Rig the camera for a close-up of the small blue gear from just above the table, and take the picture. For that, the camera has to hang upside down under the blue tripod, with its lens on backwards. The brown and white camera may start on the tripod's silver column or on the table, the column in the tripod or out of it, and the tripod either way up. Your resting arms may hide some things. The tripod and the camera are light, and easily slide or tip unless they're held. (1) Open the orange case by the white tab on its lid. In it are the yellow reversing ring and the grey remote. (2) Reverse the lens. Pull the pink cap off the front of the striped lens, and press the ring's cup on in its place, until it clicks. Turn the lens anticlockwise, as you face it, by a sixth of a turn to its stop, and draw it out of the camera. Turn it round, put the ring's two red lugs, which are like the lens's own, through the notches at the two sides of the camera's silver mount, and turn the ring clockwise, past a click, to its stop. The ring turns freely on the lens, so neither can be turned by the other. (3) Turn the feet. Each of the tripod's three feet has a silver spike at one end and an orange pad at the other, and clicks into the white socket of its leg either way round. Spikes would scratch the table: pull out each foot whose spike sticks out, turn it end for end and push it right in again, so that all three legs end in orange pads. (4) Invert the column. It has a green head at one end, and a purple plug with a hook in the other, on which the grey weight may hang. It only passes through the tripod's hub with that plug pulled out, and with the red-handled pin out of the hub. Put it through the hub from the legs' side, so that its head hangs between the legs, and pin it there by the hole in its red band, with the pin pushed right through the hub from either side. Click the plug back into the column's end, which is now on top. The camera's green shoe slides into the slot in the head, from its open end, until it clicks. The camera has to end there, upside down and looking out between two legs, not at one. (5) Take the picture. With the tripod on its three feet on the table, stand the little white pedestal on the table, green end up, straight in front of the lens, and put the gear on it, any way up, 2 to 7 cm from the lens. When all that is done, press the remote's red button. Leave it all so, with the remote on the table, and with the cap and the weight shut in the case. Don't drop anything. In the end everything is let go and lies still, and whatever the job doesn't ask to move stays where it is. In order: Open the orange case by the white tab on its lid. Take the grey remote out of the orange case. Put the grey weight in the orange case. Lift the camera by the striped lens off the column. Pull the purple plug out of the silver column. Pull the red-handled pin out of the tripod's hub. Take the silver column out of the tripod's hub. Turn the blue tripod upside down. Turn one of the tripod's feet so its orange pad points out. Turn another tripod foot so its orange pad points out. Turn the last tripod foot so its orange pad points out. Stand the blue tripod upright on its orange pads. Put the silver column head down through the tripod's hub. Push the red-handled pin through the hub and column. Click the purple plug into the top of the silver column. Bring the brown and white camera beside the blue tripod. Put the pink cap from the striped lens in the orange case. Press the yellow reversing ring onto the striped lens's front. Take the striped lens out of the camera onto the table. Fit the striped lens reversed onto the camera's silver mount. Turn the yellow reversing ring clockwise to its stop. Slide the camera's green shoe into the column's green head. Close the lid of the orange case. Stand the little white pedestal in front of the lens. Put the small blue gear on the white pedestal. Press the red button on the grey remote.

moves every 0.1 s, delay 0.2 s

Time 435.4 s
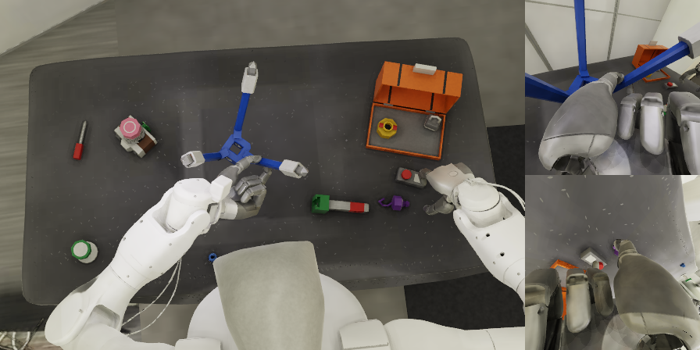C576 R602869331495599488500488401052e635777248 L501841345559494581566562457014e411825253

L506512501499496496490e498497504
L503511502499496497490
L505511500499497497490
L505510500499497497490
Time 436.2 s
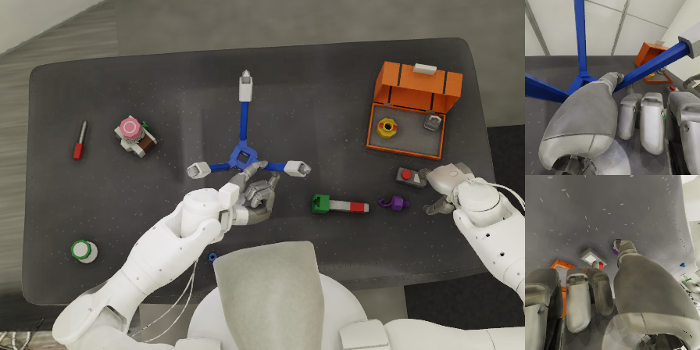C576 R602869331495599488500488401052e635777248 L505850345550492586574555462014e414829251

L503506501499498498490
L503505501500498498490
L503504500500498498490
L503504500
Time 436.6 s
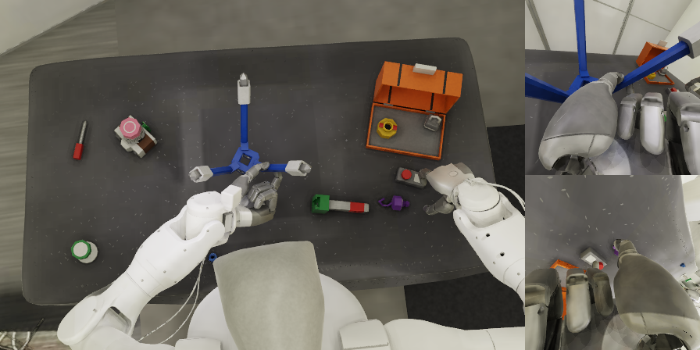C576 R602869331495599488500488401052e635777248 L506853346547491588577552464014e415830251

L502504501500498499490
L501503501500498498490
L501503500
L502502500500499499490
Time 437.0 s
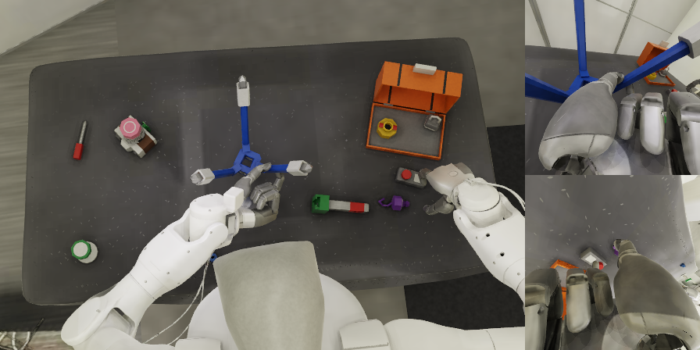C576 R602869331495599488500488401052e635777248 L507855345545491589579550465014e417832250

L502502500
L501502501500499499490
L501502501500499498490
L502502500
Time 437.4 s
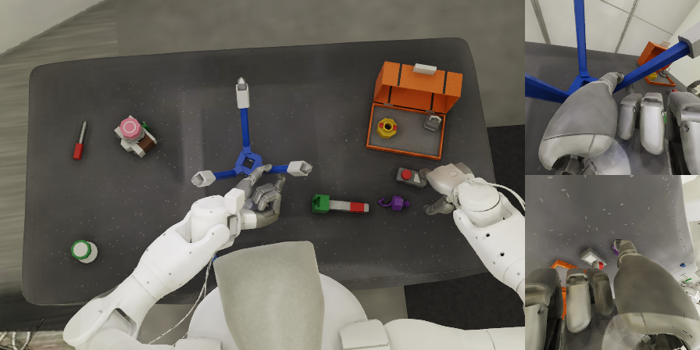C576 R602869331495599488500488401052e635777248 L508857345544491589580549466014e418832250

L502502500500499499490
L502502500
L501502501499498499490
L501502501
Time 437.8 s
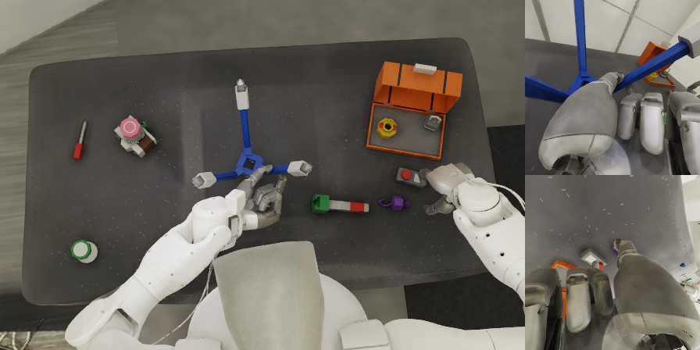C576 R602869331495599488500488401052e635777248 L508858345543491590581548466014e418833249

L501501501
hold
hold
hold
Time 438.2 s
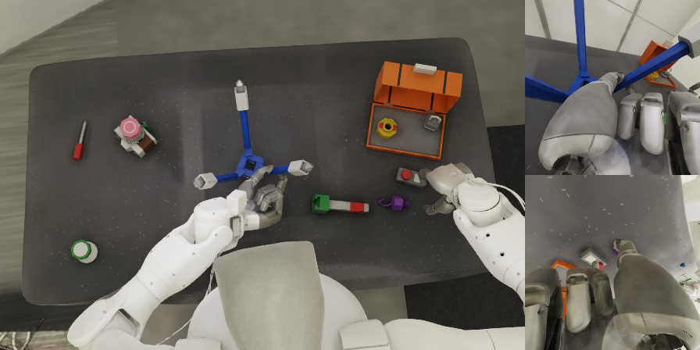C576 R602869331495599488500488401052e635777248 L509859345542492591582547467014e419834249

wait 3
L500503500
L500505500
L501506500
L500506500
L500505500
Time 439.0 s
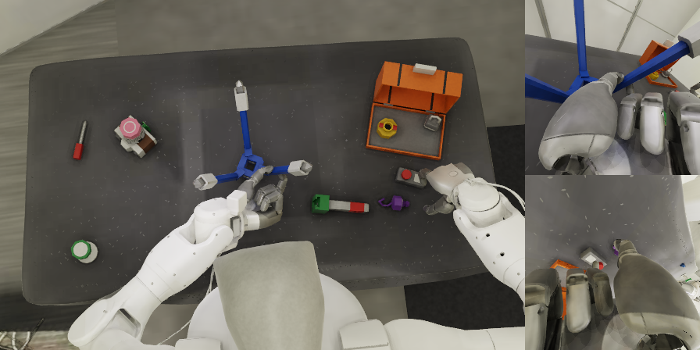C576 R602869331495599488500488401052e635777248 L509860345541491591582547467014e419834249

L500504500
L500503499
L500504499
L500504500500501500490
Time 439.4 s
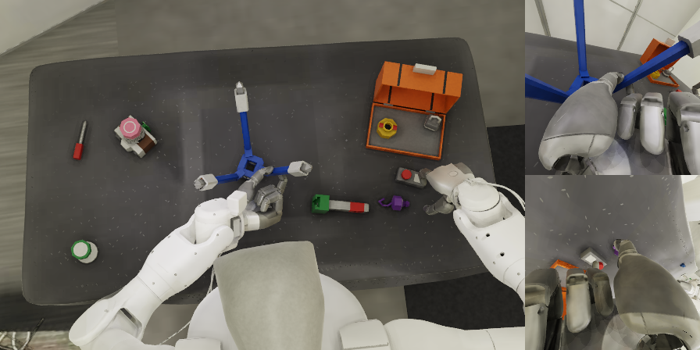C576 R602869331495599488500488401052e635777248 L509862345541491591582547467014e420834249

L500504500
L500504500
L500504500
L501503500
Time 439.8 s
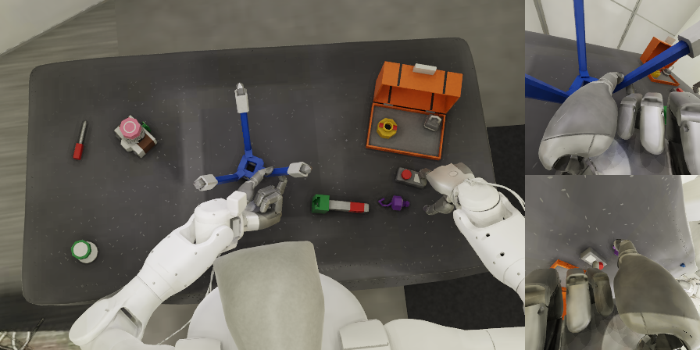C576 R602869331495599488500488401052e635777248 L509864345542491590582547467014e420834249

L500503500
L500504500
L500504500
L500503500
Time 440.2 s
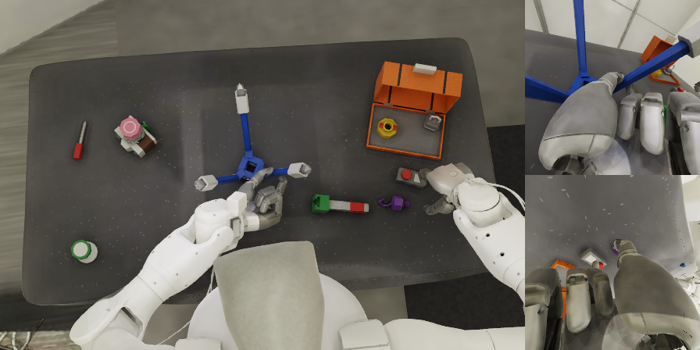C576 R602869331495599488500488401052e635777248 L509865346542491590582547467014e420834249

hold
hold
hold
hold
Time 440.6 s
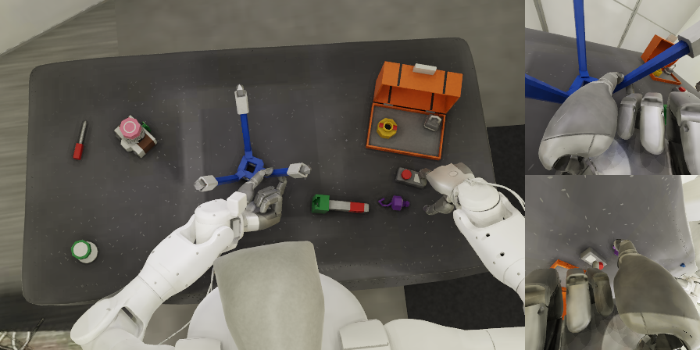C576 R602869331495599488500488401052e635777248 L508866346542491590582547467014e420834249

L501500499500501500522
L501500499500501500522
L500500500500500500517
hold
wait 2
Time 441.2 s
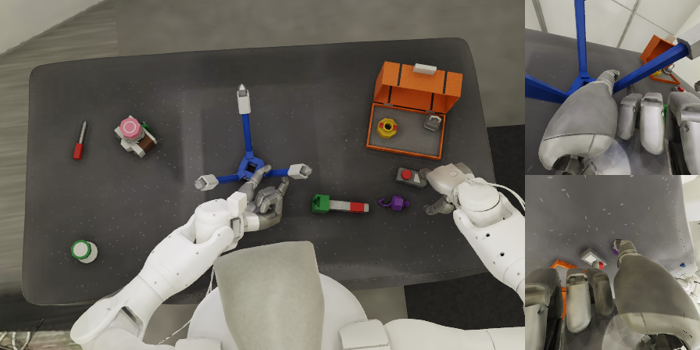C576 R602869331495599488500488401052e635777247 L509865346543490590582547466031e420834249

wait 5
R495498500500501503500 L498501496
R489496501501502506500 L496501492
R486496501502502507500 L495501491
R487497501502502507500 L495501492
R489497501502502507500 L495502493
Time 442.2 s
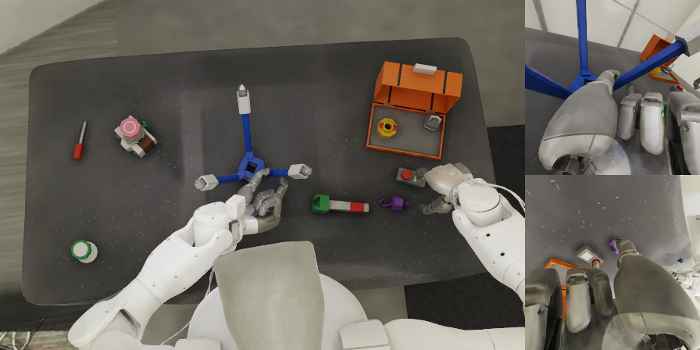C576 R598867332488599490498490401052e635777247 L508866343543491590582547466031e419834248

R488497501502502507500 L495502492
R487497500502502507500 L496501491
R487496500502502507500 L496501491
R487496501502502506500 L495501491
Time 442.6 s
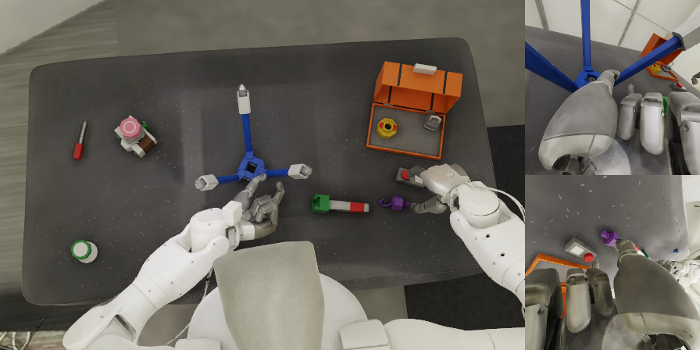C576 R593866332477597493496492400052e635777247 L506866339543491590582547466031e416833245

R488497501502501506500 L495501492
R490498500501501505500 L497495495498501499500
R490498500501501505500 L498489496497501497500
R491498501501502505500 L498486497497501497500
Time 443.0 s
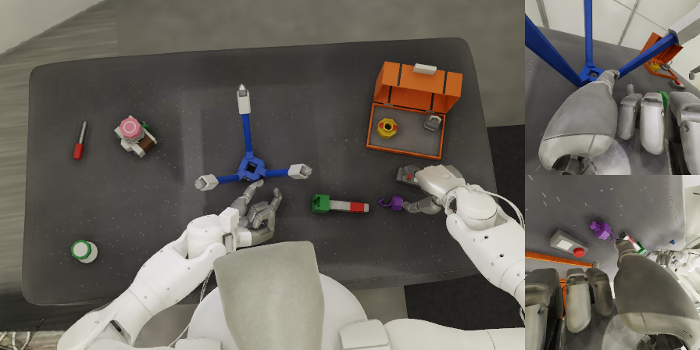C576 R588865333469595496495494400052e635777247 L504866336543492590582545465031e414832242

R491498501501502505500 L498487496496501497500
R491498500501501504500 L498487496497501497500
R490498500501501504500 L498488496497501497500
R490498501502501505500 L498487496496501497500
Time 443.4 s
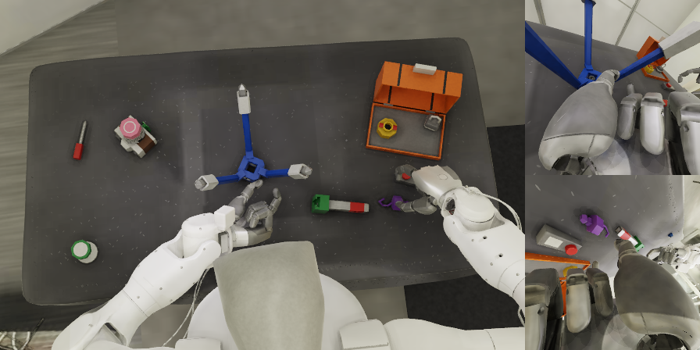C576 R584864333462593499493496400052e635777247 L504860335544493590584540462031e412831242

R494498500501501503500 L499491497497500498500
R494498500501501503494 L501492498499500498500
R491498501501501505494 L502489497499501498500
R489498500501501506500 L503487497499502498500
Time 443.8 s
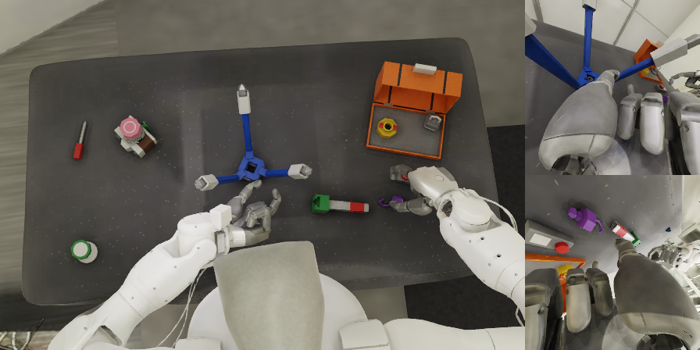C576 R581863333457590501491497400051e635778248 L504855334544495590585535460031e411830241

R490497500501501505500 L503487497
R490497500502501505500 L503487497500501498500
R489497501502502506500 L503487497499501498500
R492499500501501504500 L502491497
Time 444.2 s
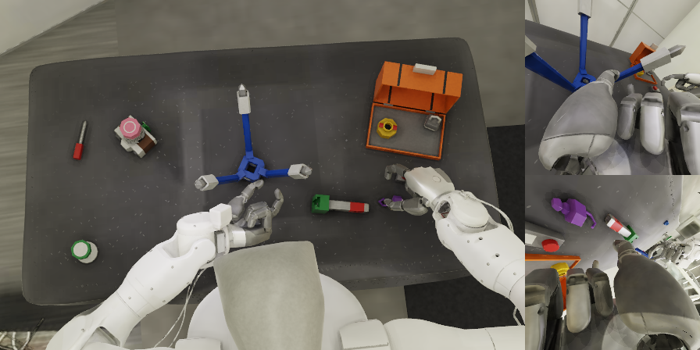C576 R577861334450587504490499401047e634778248 L505850332546495589585532458031e410829241

R492499500501501503500 L505492498502501500500
R491498501501501505500 L508491498503502501500
R490497501501501505500 L510490499504502501500
R490497500501501505500 L510490499504502501500
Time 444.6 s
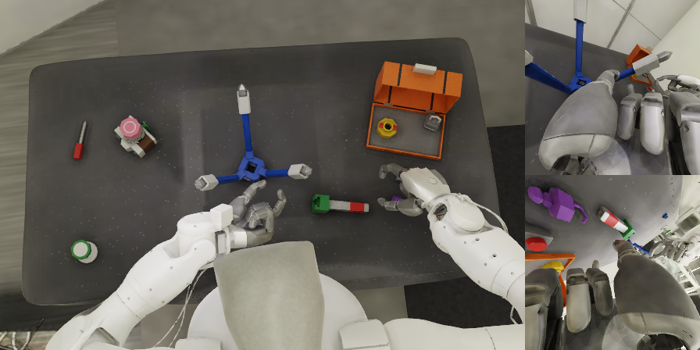C576 R573861334444583507488500401047e634779249 L507846331547493588584533457031e410829241

R490498500501502505500 L511490499504501501500
R490498500502502505500 L511490498504501501500
R492498500501501504500 L508492498503501500500
R492498500501501504500 L508492499504501501500
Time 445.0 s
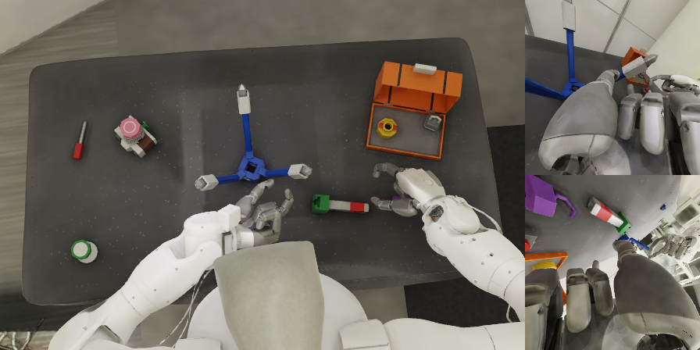C576 R569859334439578510485501401047e634779250 L511842331549489586583537457031e412830243

R490498501501501505500 L510491499505502501500
R490498501501501505500 L512491499505502501500
R490498501502501505500 L512491499505501501500
R490498500502501505500 L511491499505501501500
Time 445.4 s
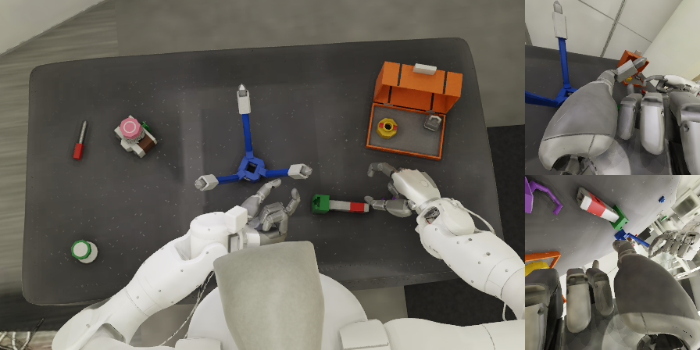C576 R565858335434574512483501401047e634780252 L515838330552484584581540458031e413831245

R490498500501501505500 L511491499505502501500
R491497500501501505500 L511491500505501502500
R489497500501502506500 L506495500
R487497501502502506500 L502499499
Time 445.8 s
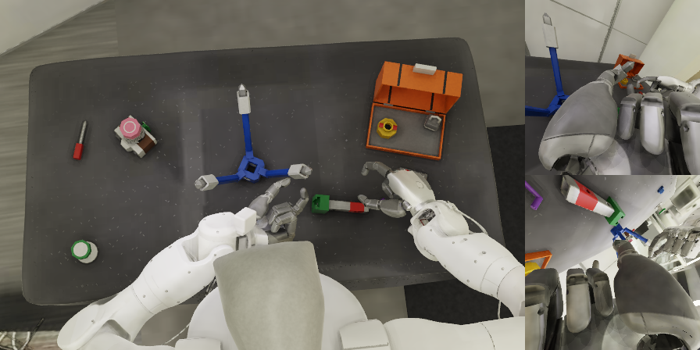C576 R561857335429569515482502402047e633782254 L520835330553479582580545460031e415832247

R486497501502501507500 L500500500
R486497500502502507500
R487497500502502506500
R487497500501501506495
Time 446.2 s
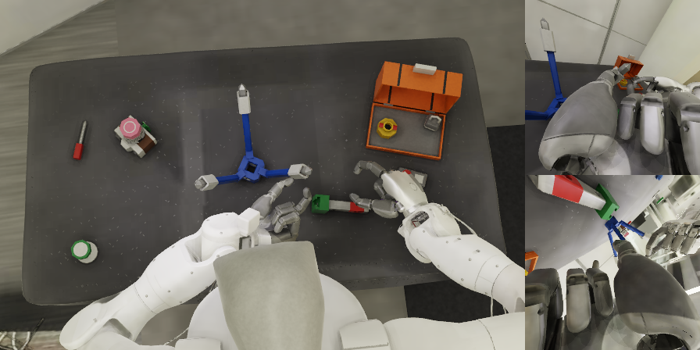C576 R556856335423561519478503402047e633784256 L520834330553479582579546460031e416832247

R486497501502502507495
R486496501502502507500
R486497500502502507500
R487497501502501507500
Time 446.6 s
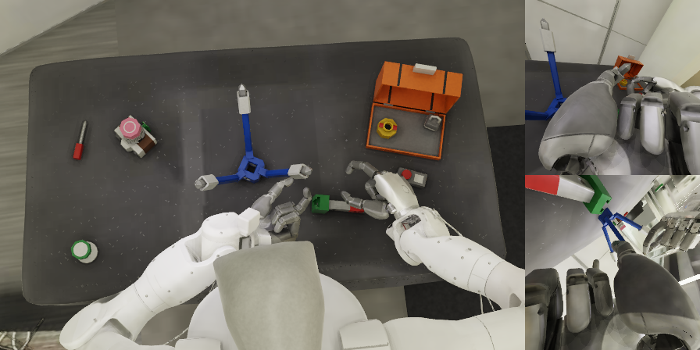C576 R550854336418552523475504403042e631787259 L520834330553479582579546460031e416832248

R487497501501501507500
R487496501502502507500
R486496500502502507500
R486497501502502507500
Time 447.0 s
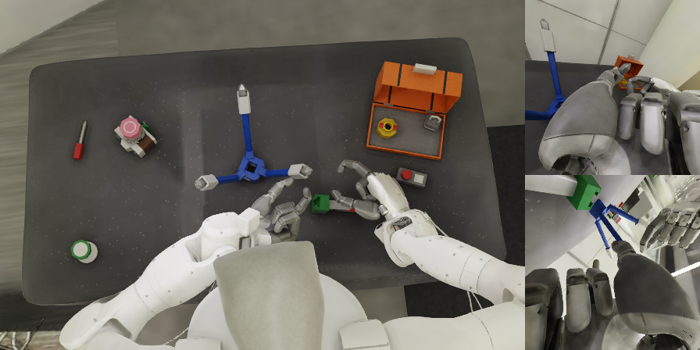C576 R545853336414543527472504404042e630790262 L520834330553479582579546460031e416832248

R488497501502502506500
R488497500502501506500
R487497501502501506500
R488497501501502506500
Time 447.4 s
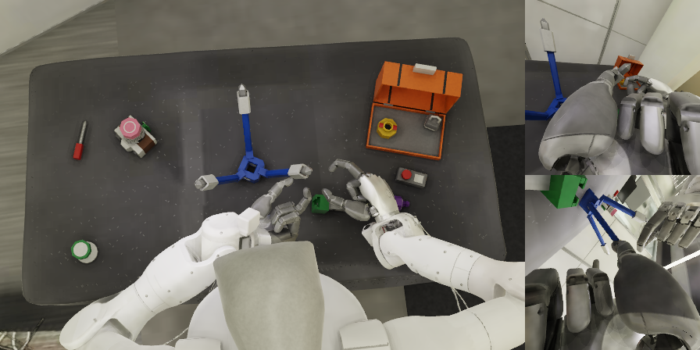C576 R540851336411533530469504405042e628795265 L520834330553479582579546460031e416832248

R489497500501502505500e496515498
R490498500501501505500e497515496
R492500500501501504500
R494499500501501503500
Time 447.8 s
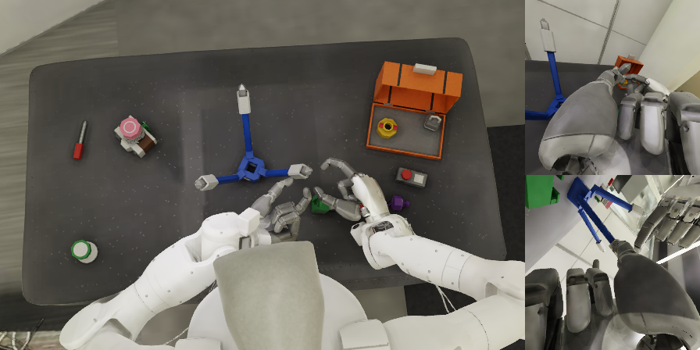C576 R535850337409526533467503406042e626799266 L520834330553479582579546460032e416832248

R494499500501501503495
R494498500501501503495
R494498501501501503500e497512494
R495499501501500503500e498513492
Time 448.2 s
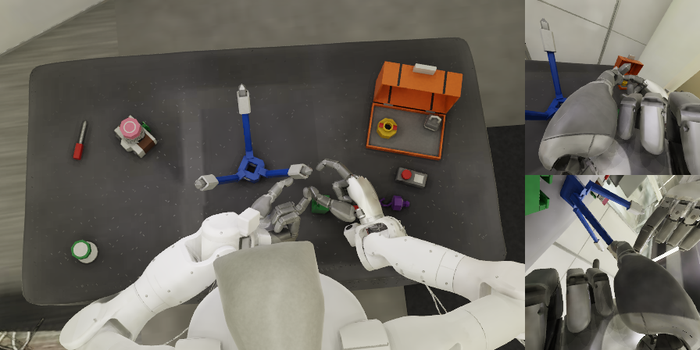C576 R532850337408521534465503406037e624803266 L520834330553479582579546460032e416832248

R496501499500500503500
R495499500
R496499500500501502500
R497499500e498510493
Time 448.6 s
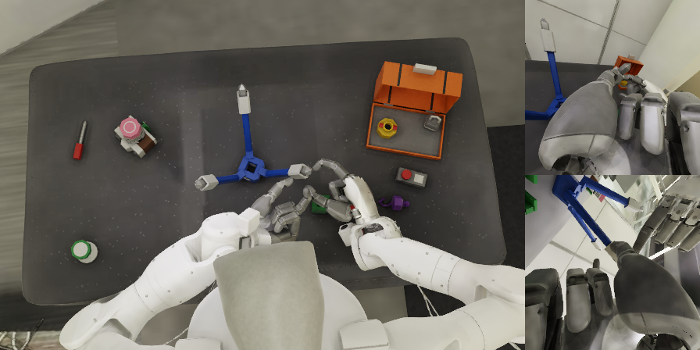C576 R530849337408517535465502406037e623807264 L520834330553479582579546460032e416832248

R497499500501501502500e498512491
R496501500
R496500500500500502500
R497499500
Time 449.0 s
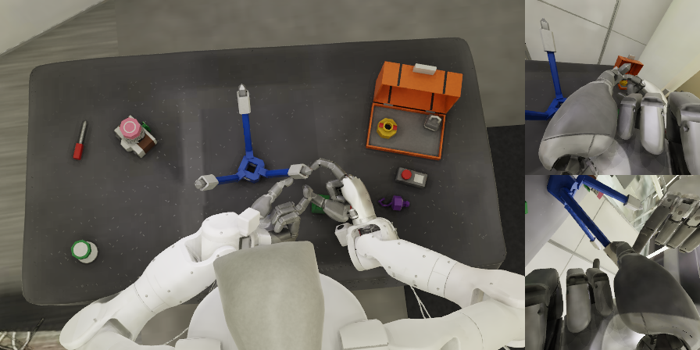C576 R529849337408514536464502407037e622810262 L520834330553479582579546460032e416832248

R496499500501501502500e497510492
R496499501e496513490
R497501499500500502500
R497499500
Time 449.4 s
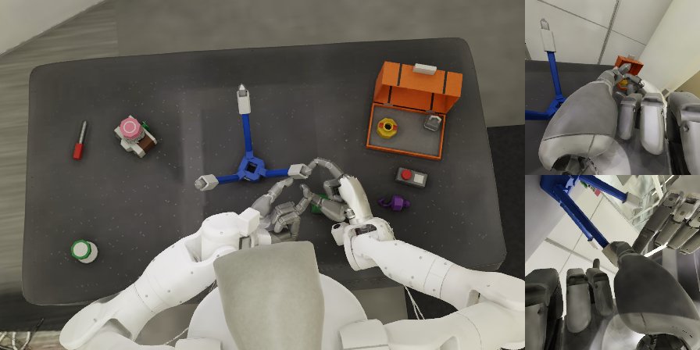C576 R527848337408512537463502407037e621813261 L520834330553479582579546460032e416832248

R497500500
Re498506493
Re499506493
hold
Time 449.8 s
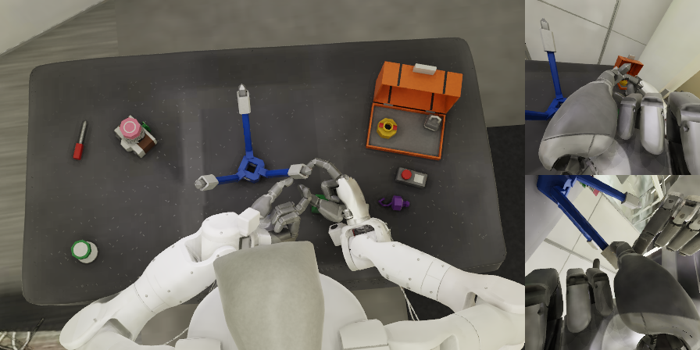C576 R526848338408510537463503407037e620815260 L520834330553479582579546460032e416832248

hold
hold
R497500501 L502499503
R494501503 L504499506
R493501503500501501500 L504498507
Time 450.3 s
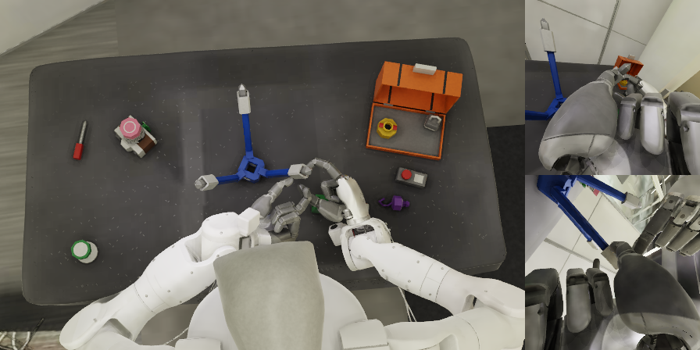C576 R526848337408511537463502407037e620817258 L521834330553479582579546460032e416832248

R493501503e493511495 L504498506
R494501503e494511493 L504498505499501500500
R495502501 L503498505
R496501501 L502499504
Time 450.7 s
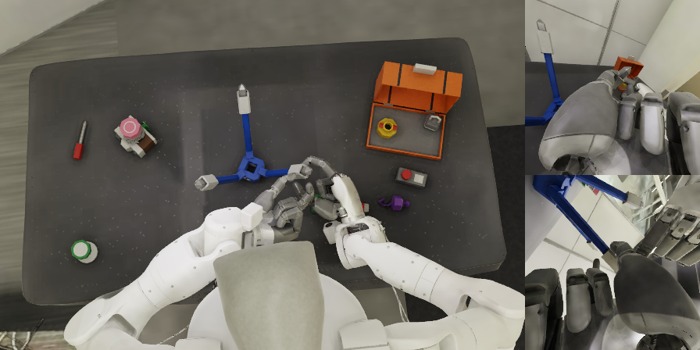C576 R523849339408510538462502407037e618819258 L522834333554480582579546459032e418832250

R496501502 L503499503
R496500502e495508494 L503499503
R496500501e495509491 L502499503
R497502500 L502499503
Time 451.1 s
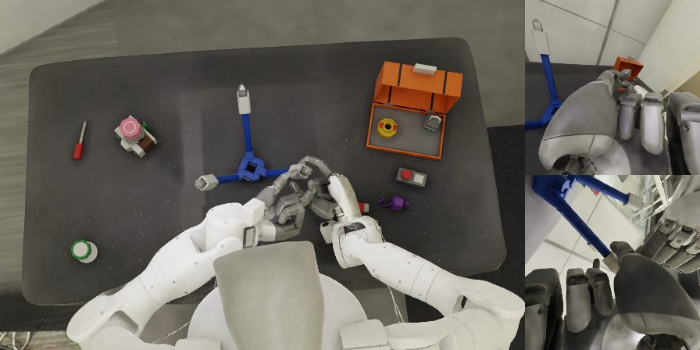C576 R521849340408510538462502407037e616822258 L523833334554480582579545459032e419833252

R497501502 L502499503
R497500502 L502499503
R497500501e495507494 L502499503
R497501501e494509492 L502499503
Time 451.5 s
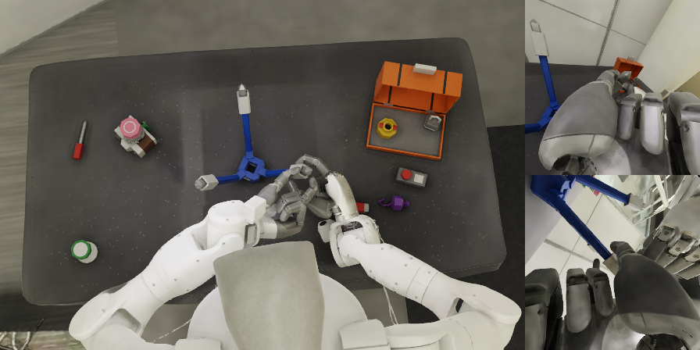C576 R520849340408510538462502407037e614824256 L524833336554480582579545459032e420833253

R496502501 L502499503
R496500501 L502499503
R497500501 L502499503
R497501502 L502499503
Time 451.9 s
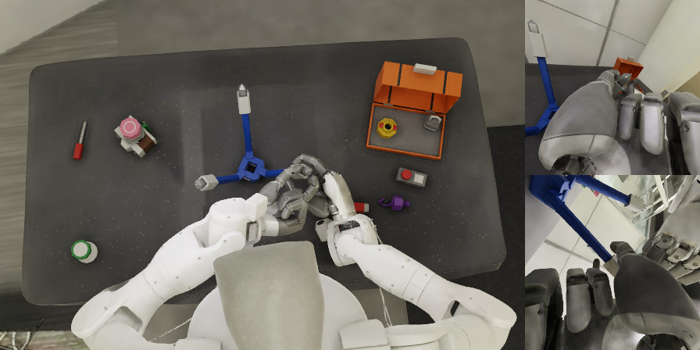C576 R519849340408510538462502407037e612827254 L525832337554480582579545459032e421833254

R497500502e494508492 L502500503
R499500500500500500464e496507492 L501500501500500500467
R500501499499500500464 L501500500500500500467
R500500500500500500489 L500500500500500500489
